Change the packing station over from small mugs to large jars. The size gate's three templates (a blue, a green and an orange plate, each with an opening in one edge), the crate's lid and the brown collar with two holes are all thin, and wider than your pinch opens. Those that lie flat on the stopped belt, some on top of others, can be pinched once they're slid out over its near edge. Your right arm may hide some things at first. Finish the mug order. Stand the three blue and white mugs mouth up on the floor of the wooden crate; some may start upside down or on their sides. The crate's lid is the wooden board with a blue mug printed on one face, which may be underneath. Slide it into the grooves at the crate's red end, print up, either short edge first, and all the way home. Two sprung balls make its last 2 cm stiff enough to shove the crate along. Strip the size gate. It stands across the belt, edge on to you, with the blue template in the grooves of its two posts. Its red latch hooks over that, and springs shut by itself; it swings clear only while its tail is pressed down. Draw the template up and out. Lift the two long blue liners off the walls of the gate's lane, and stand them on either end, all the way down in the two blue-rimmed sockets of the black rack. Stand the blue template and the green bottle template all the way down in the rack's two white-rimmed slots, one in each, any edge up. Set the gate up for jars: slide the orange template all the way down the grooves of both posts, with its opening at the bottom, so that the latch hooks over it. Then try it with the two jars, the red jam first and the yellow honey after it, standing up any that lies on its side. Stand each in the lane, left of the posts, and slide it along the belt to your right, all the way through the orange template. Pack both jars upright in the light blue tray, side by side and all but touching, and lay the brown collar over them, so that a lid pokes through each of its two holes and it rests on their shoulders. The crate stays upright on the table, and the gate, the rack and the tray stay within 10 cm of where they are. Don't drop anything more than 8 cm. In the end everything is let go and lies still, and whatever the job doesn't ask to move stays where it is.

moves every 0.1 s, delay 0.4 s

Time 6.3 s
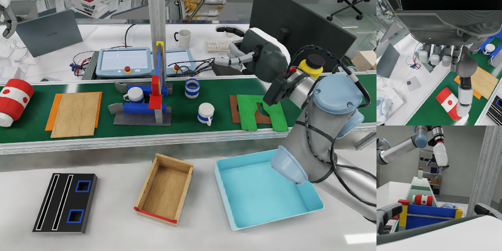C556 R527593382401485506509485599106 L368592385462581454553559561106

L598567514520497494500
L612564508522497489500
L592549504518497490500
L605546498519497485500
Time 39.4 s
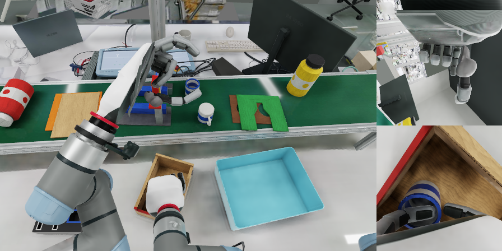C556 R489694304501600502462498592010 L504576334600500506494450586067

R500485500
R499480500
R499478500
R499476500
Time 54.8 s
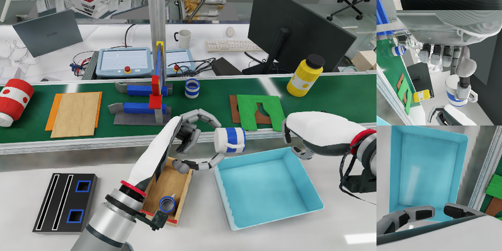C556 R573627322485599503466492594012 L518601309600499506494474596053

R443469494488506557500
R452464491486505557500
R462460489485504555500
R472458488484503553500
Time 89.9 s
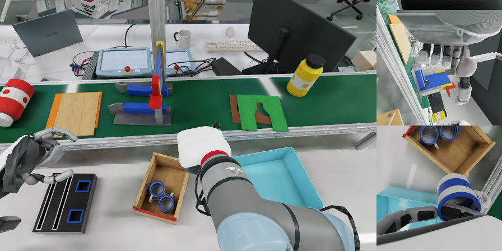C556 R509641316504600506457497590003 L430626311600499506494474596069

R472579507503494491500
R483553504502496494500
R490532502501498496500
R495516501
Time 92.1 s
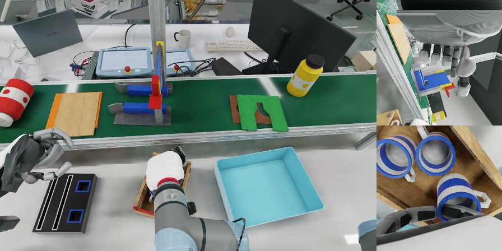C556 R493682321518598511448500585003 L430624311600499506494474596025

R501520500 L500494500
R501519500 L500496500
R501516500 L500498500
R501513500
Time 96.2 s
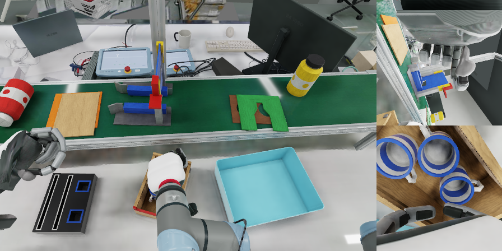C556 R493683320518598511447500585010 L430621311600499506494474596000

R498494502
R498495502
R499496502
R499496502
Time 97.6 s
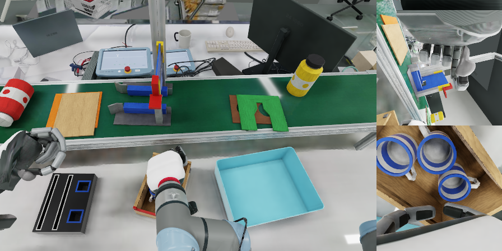C556 R493681321518598511447500585010 L430621311600499506494474596000

L514518517504500516500
L521530530506500526500
L525542543508500536500
L523553558509500545500
L516561571509500553500
L505563582509501559500
L490562590507502562500
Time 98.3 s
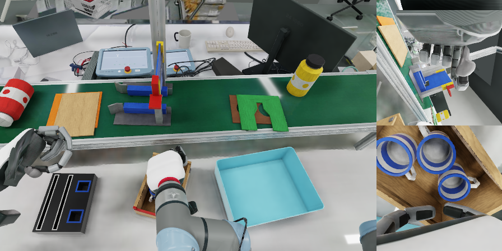C556 R493681321518598511447500585010 L433625315599511506497470595000

L473555594505502564500
L457545594502503563500
L444532590499504560500
L434519582497504556500
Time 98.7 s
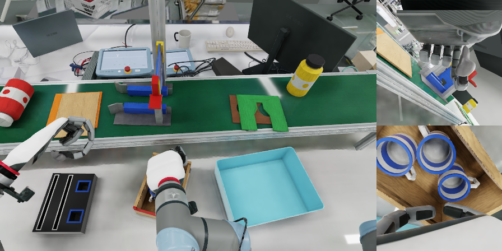C556 R493681321518598511447500585010 L438641333583555509514464592000

L430506572495505550500
L431496561494505543500
L436489549493504536500
L446487537493504528500
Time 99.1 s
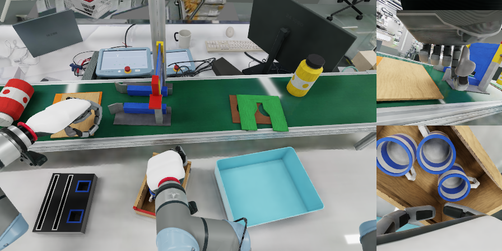C556 R493681321518598511447500585010 L429651355544589509533474591000

L460488526494503520500
L474491516496502512500
L484494509498501507500
L492497505499500504500
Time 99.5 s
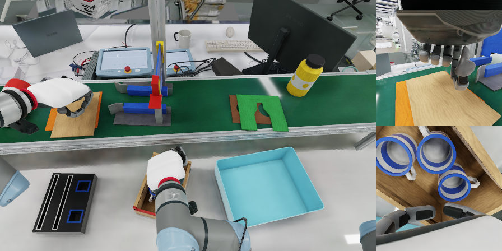C556 R493681321518598511447500585010 L415651368514599505542490590000

L495499503
L498499502
L499499501
hold
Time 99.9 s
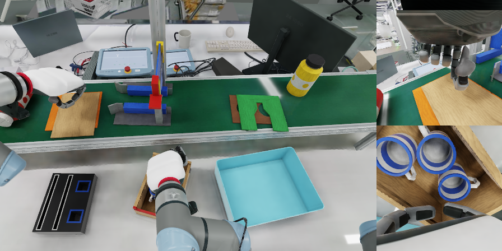C556 R493681321518598511447500585010 L407648373501600501545499589000

hold
hold
hold
hold
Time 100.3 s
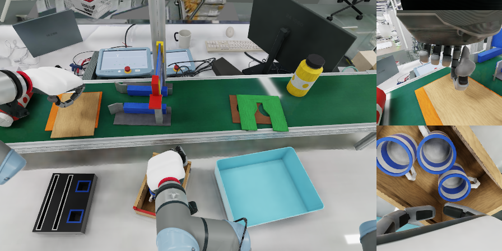C556 R493681321518598511447500585010 L406649373500600500544500590000

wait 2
L500505500
L501508500
L501512499
L500514499
L500514499
L499514499
L499514499
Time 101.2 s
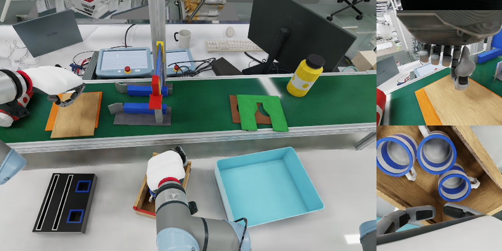C556 R493681321518598511447500585010 L407649374500600501545499590000

L499514498
L499513498
L499513498
L499512499
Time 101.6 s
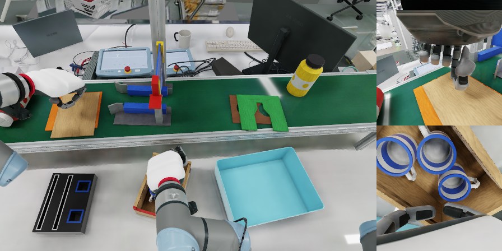C556 R493681321518598511447500585010 L407651374500600501545499590000

L499511499
L499510499
L499508499
L499508499
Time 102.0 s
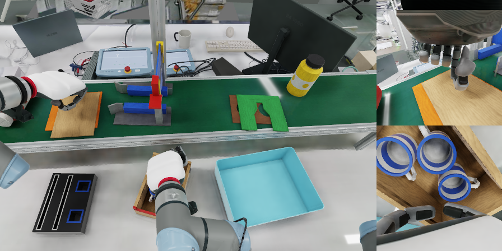C556 R493681321518598511447500585010 L407653374500600501545499590000

L499508499
L499508498
L499508498
L499508498
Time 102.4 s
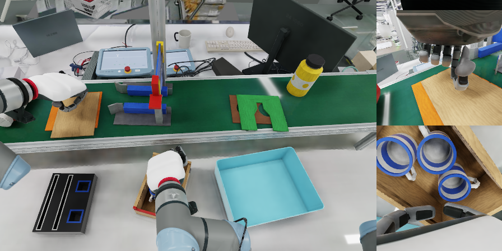C556 R493681321518598511447500585010 L407655374500600501545499590000

L499508499
L499508499
L499507499
L499507499
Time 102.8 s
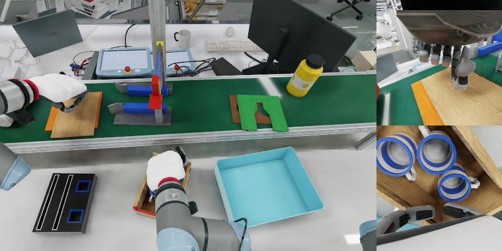C556 R493681321518598511447500585010 L407656374500600501545499590000

L499507499
L499508499
L499507499
L499506499
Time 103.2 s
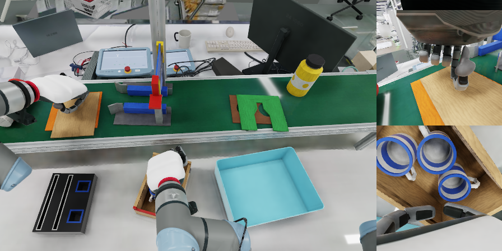C556 R493681321518598511447500585010 L407657374500600501545499590000

L499505499
L499504499
L499504499
L499503499
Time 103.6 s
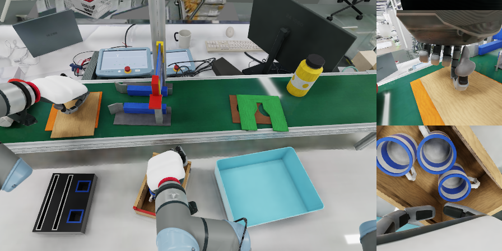C556 R493681321518598511447500585010 L407658374500600501545499590000

hold
hold
hold
L500502499
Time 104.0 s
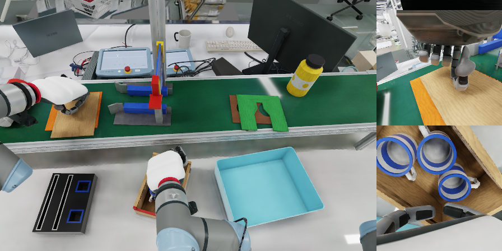C556 R493681321518598511447500585010 L407658374500600501545499590000

L500503499
L500503499
L500503499
L500502499
L500502499
L500502499
L500502499
L500502499
L500502499
L500502499
L500502499
L500502499
L500502499
L500502499
L500502497
L500502495
L500502492
L501502489
L501502487
L501502487
L502502486
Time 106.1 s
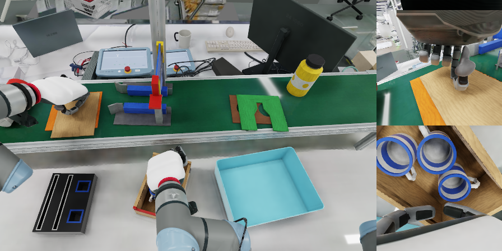C556 R493681321518598511447500585010 L407659374500600501544499590000

L502503486
L502503486
L502502486
L502502485
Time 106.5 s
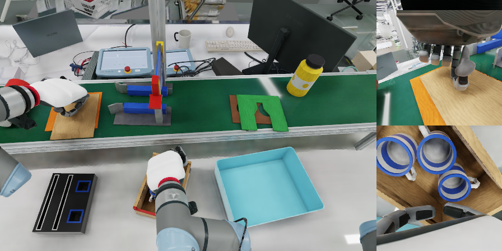C556 R493681321518598511447500585010 L407659371500600501544499590000

L501502485
L501502485
L501502486
L501502486
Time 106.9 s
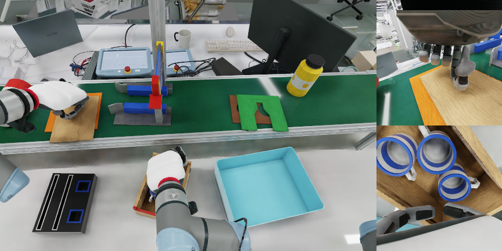C556 R493681321518598511447500585011 L407659368500600502544499590000

L502502486
L502502486
L502502486
L501502486
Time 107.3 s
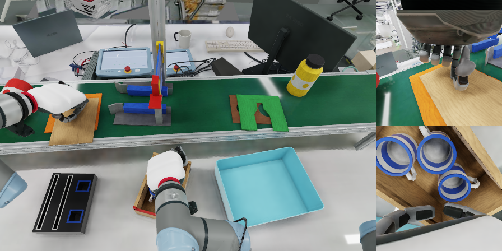C556 R493681321518598511447500585011 L408659365500600501544499590000

L501502486
L501502485
L500500500
hold
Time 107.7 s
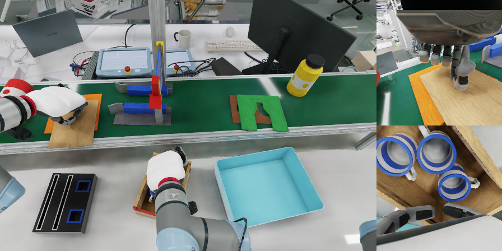C556 R493681321518598511447500585011 L408659363500600501544499590000

L500500502
L500500502
hold
hold
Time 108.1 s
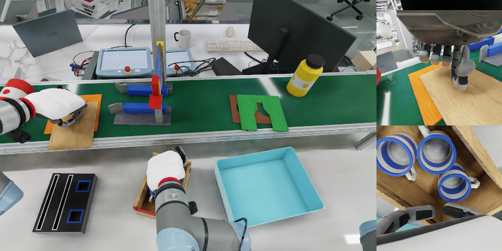C556 R493681321518598511447500585011 L408659361500600501544499590000

hold
hold
hold
hold
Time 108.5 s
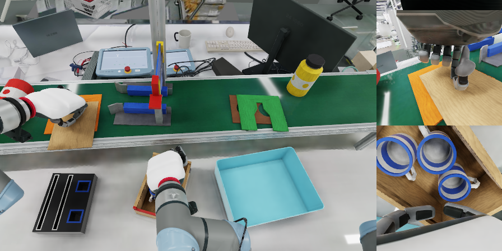C556 R493681321518598511447500585011 L408659361500600501545499590000

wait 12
L499501499
L499502498
L499502495
L499502493
L500502490
L500502489
L501502488
L501502487
L501502487
L501502486
L501502487
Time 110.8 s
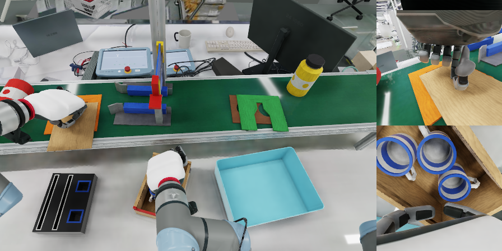C556 R493681321518598511447500585011 L408659360500600501544499590000

L502502486
L502502487
L502502487
L501502487
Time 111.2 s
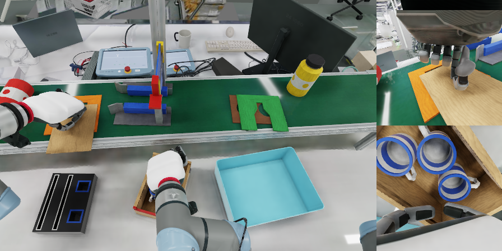C556 R493681321518598511447500585011 L408659357500600501544499590000

L501502487
L501502486
L501502486
L501498489
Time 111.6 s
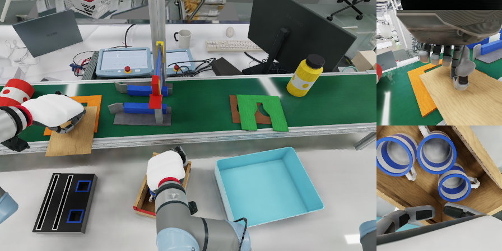C556 R493681321518598511447500585011 L409659354500600501544499590000

L501494492
L500488495500500500514
L501482497500500500510
L501479499501500499507
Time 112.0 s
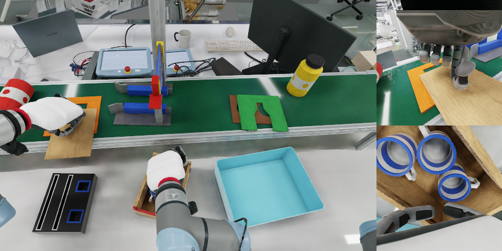C556 R493681321518598511447500585011 L409659351500600501544499590000

L500476500501500500520
L500475500500500500521
L500480500500500500514
L500485501500500500505
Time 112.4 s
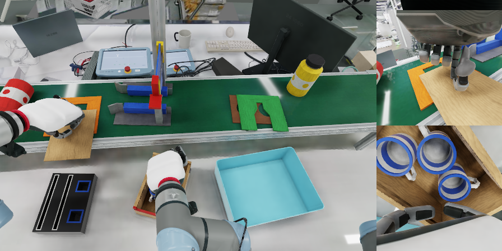C556 R493681321518598511447500585011 L409657350500600501544500590005

L501490501
L501493501
L501494501
L501495501
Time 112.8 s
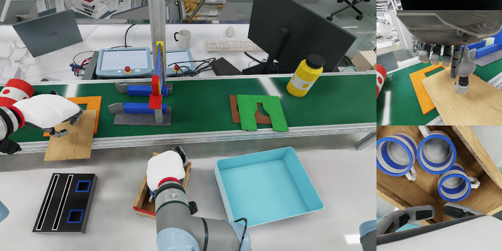C556 R493681321518598511447500585011 L408653350500600500544500590020

L501496501
L501497501
L501498501
hold
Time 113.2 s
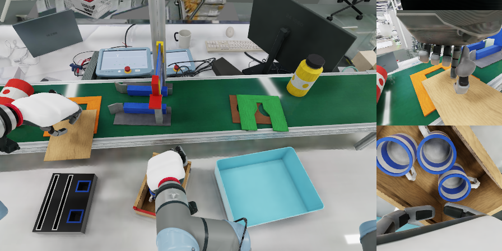C556 R493681321518598511447500585011 L408651350500600500544500590020

hold
hold
hold
hold
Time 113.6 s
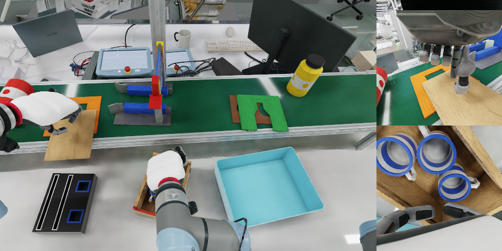C556 R493681321518598511447500585011 L409650350500600501544499590020

L489494496
L464475487
L434450472
L411430455
L425439460
L427438452
L443450456
L460464466
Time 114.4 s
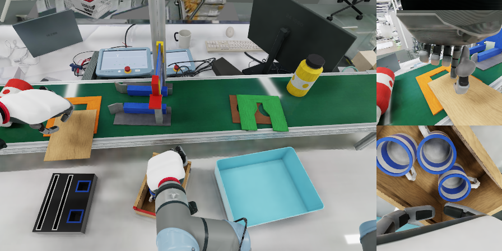C556 R493681321518598511447500585011 L401645348500600501544499590020

L475477477
L487488487
L494494493
L498498497
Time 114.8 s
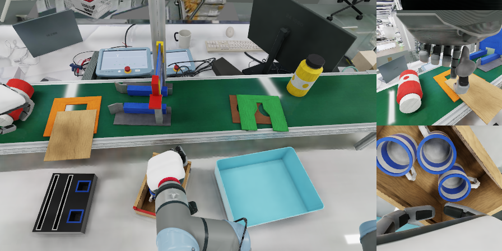C556 R493681321518598511447500585011 L383630337500600501544499590020

hold
L502502502
L502502503
L502502503
